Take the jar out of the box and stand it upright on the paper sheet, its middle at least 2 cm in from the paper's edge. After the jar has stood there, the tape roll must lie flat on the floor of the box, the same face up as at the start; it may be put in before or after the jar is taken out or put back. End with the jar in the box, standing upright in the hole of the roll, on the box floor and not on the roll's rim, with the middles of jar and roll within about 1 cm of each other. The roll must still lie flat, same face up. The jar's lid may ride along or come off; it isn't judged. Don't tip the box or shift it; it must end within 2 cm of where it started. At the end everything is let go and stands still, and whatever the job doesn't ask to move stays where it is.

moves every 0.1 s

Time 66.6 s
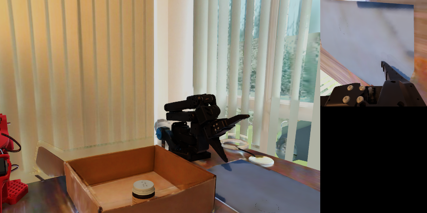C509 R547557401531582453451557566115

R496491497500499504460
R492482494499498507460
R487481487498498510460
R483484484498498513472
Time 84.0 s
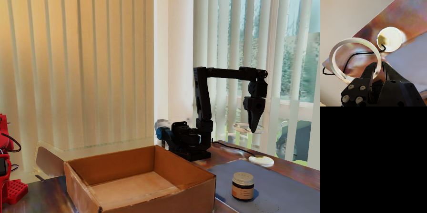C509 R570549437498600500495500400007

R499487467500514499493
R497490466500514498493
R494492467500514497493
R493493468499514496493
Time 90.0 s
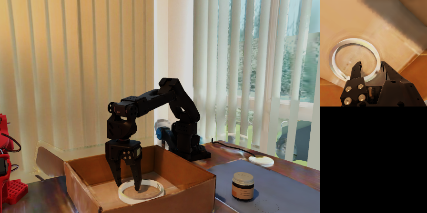C509 R487566380500600500408500539040

R498496501500500500524
R499486501500498500511
R502477501501496499500
R512468497499491501500
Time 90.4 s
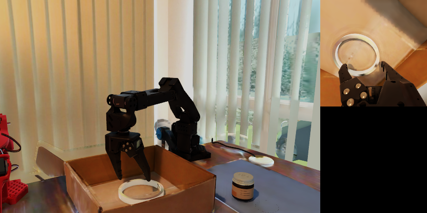C509 R488560380501600501407500538057

R524464495497487502500
R533472494497485502500
R535483496499487501500
R534487496499488500500
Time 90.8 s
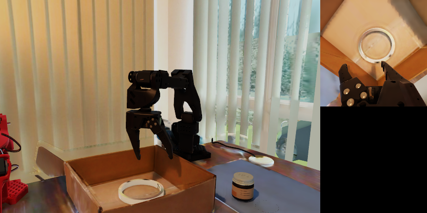C509 R499549378498600496402499521057

R534490496499488500500
R536494497500489499500
R530495498501491499500
R530497498501490499500
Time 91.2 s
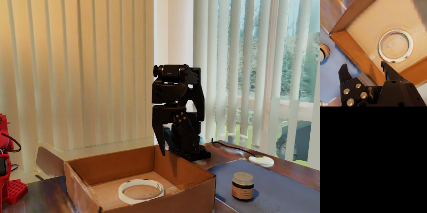C509 R512546376499600495400499507057

R535499498502489499500
R528500499502491499500
R527502499502492500500
R533503498502490500500
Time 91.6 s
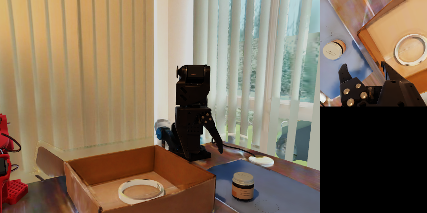C509 R524547375500600496400500496057

R527502499502491500500
R523504498502493500500
R525506498502492500500
R525505498502492500500
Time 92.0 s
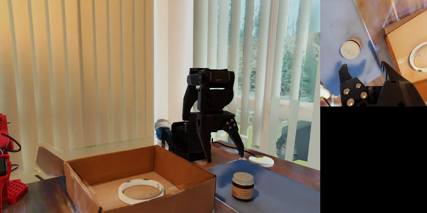C509 R534549375500600500401501485057

R519503498501494500500
R515505499500494500500
R512506500501495500500
R510506500501496500500
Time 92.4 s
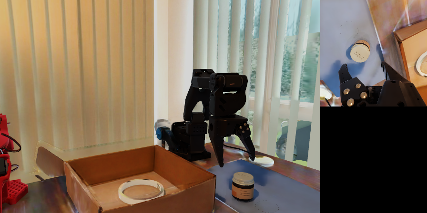C509 R539551375500600501402501480057

R508506499500496500500
R508505499500497500500
R508504500500497500500
R508505500500496500500
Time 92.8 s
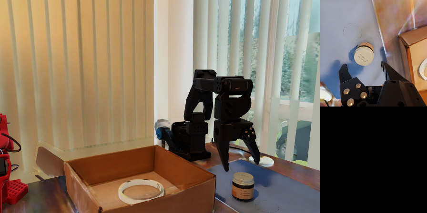C509 R541552374501600500403501477057

R507504500500496500500
R505503500
R504501500
R503500500
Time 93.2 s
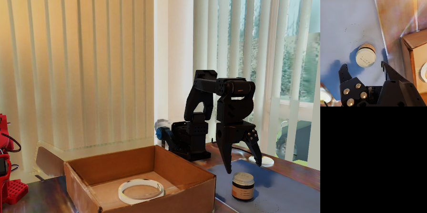C509 R542553374501600500403501475057

R503500501
R503500501
R502500501
hold
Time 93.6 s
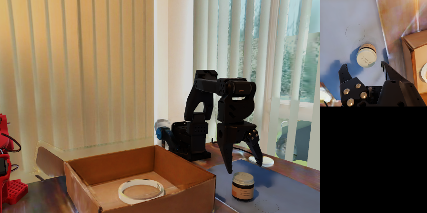C509 R543553374500600500403501475057

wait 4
R501507500500500500495
R501513500500500500495
R501510501
R500509501
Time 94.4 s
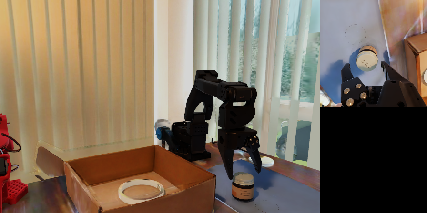C509 R543557374501600500403501474053

R501510500
R500510500
R500509500
R500509500
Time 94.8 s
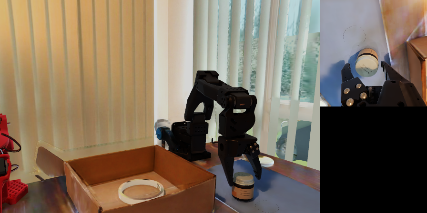C509 R543560373501600500404501474053

R500509501
R500508501
R500505501
R501503500
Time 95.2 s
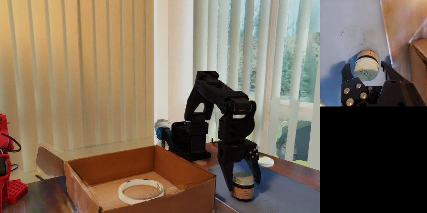C509 R543562374501600500404501474053

hold
hold
hold
R500500500499500500460
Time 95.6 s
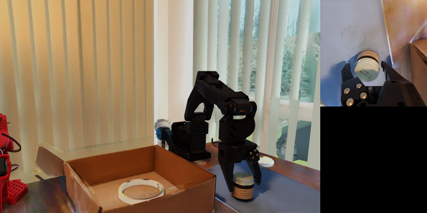C509 R544562374501600499404501473047

R500500500500500500460
R499501501501500500460
R499501501501500500460
R499501500500500500460
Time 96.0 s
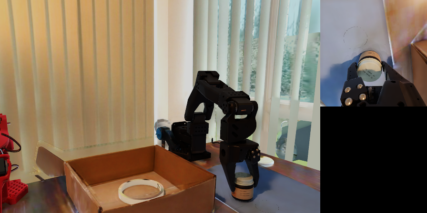C509 R544562374501600499404501472041

hold
R498489501501503500490
R497477501501505500490
R487465500498511500490
R479454496494516499490
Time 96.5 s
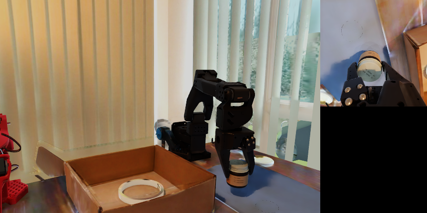C509 R540554376500600504401500483041

R468461498491518499490
R463469498487516499490
R461479501490515500490
R464487502493512501490
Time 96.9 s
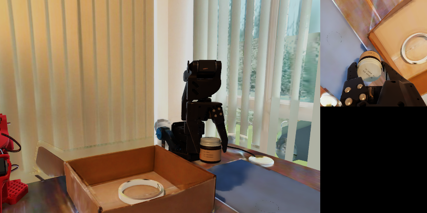C509 R526544375500600491400501508041

R474491501495509501490
R473495500496509501490
R468498501498510501490
R471499501499509501490
